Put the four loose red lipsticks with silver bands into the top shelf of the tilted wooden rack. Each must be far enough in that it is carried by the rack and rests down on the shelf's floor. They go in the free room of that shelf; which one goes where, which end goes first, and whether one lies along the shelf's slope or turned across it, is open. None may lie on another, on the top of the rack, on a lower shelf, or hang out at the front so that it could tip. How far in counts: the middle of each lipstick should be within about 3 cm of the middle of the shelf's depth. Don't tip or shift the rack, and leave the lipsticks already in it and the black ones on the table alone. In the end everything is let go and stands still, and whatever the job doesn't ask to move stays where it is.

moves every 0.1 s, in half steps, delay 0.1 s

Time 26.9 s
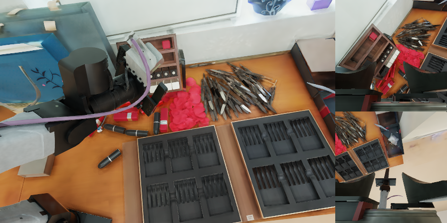C560 R604567287510589544598500478087 L481606334554541574572524434086

L392556464451400483500
L390554462453400479500
L407542472458402478500
L426528486463406475500
L448518510481430479500
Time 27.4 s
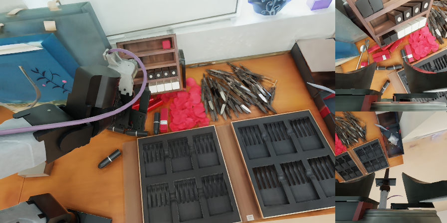C560 R604567287510589544598500478087 L463621323513571569598503478086

L463522521497454485500
L474528518501474494500
L475538513500484503500
L473544500496490508500
L473540497497492510500
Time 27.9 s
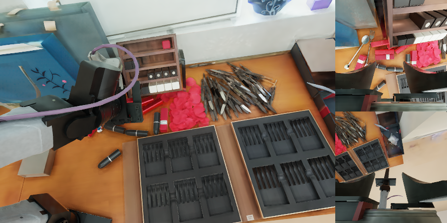C560 R604567287510589544598500478087 L460625326506573568600495496086

L478524496500494507500
L479518498500494507500
L479514498500494507500
L479512498502494506500
L480510499502494506500
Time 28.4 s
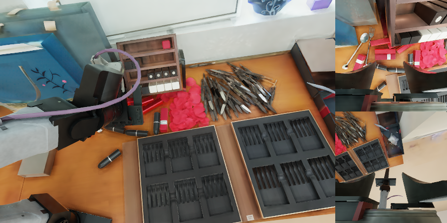C560 R604567287510589544598500478087 L459627326506574567600496496086

L480510499502494506500
L483508500502494506500
L487504499
L493502500
hold
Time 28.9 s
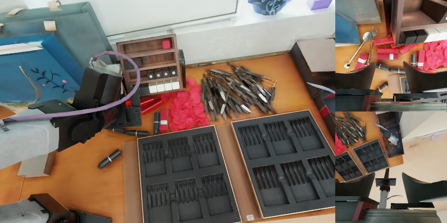C560 R604567287510589544598500478087 L457629325502574567600498499086

hold
hold
hold
L500508510499506498500
L498518521497510500500
L497530517494510502500
